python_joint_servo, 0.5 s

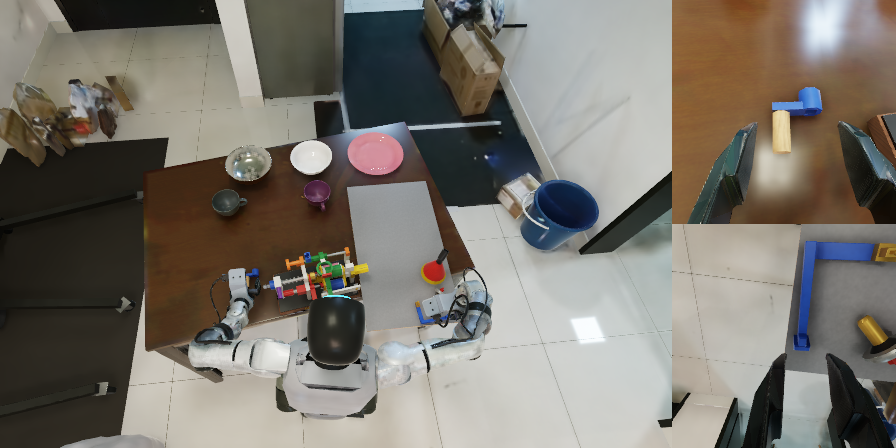R joints -66 -88 94 36 11 -37 63, 222 -342 69, -3 10 -99, 97 24 -1, 30. L joints -8 65 -55 6 -82 -23 15, 293 298 41, 87 6 -50, 11 -99 7, 61. Camera -181 -16 1235, 51 3 -86, 7 -100 0
right.servo_j([-1.154, -1.532, 1.646, 0.627, 0.192, -0.645, 1.099])
right.gripper.move(0.030)
left.servo_j([-0.145, 1.143, -0.966, 0.104, -1.439, -0.395, 0.258])
left.gripper.move(0.061)

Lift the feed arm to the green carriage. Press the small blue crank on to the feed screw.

right.servo_j([-1.081, -1.471, 1.667, 0.664, 0.171, -0.630, 0.990])
left.servo_j([-0.234, 1.007, -0.970, 0.282, -1.443, -0.356, 0.230])
left.gripper.move(0.062)
